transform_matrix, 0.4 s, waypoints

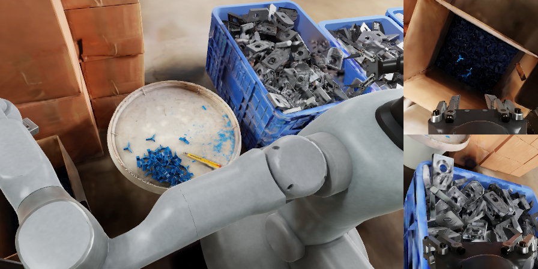R 374 -352 192, 57 47 -67, 80 -15 58, 97. L 273 780 46, -2 24 -97, -78 -62 -14, 45. Camera -125 468 811, 48 -28 -83, -31 -94 14
right matrix: -0.167 0.802 0.574 0.374 0.870 -0.154 0.468 -0.352 0.464 0.578 -0.672 0.192; gripper: 0.097
left matrix: 0.630 -0.777 -0.024 0.273 -0.749 -0.615 0.244 0.780 -0.205 -0.135 -0.969 0.046; gripper: 0.045

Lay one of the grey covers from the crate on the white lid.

right matrix: -0.693 0.637 0.337 0.366 0.701 0.485 0.523 -0.281 0.170 0.599 -0.783 0.153
left matrix: 0.631 -0.775 -0.024 0.274 -0.748 -0.617 0.244 0.780 -0.204 -0.136 -0.969 0.046
